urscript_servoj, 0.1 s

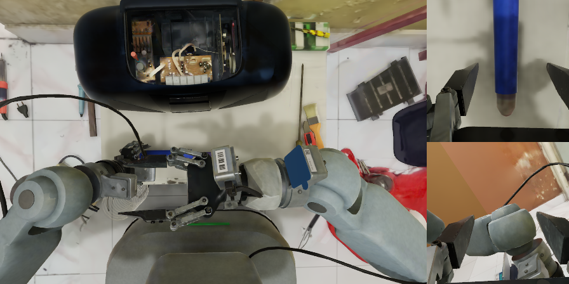R joints -60 44 -4 130 66 -20 -34, 230 102 572, 0 99 11, 88 6 -48, 65. L joints 79 -44 -12 -131 41 35 76, 239 155 229, 12 -27 -96, -99 3 -13, 70. Camera 297 4 874, -2 -5 -100, 0 -100 5
servoj([-1.0547, 0.7647, -0.0748, 2.2713, 1.1575, -0.3514, -0.6013]) # right
rq_move(91) # right
servoj([1.3866, -0.7649, -0.2166, -2.2805, 0.7074, 0.6130, 1.3294]) # left
rq_move(80) # left

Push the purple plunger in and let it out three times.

rq_move(90) # right
servoj([1.3987, -0.7096, -0.3014, -2.3685, 0.6587, 0.6454, 1.3925]) # left
rq_move(79) # left
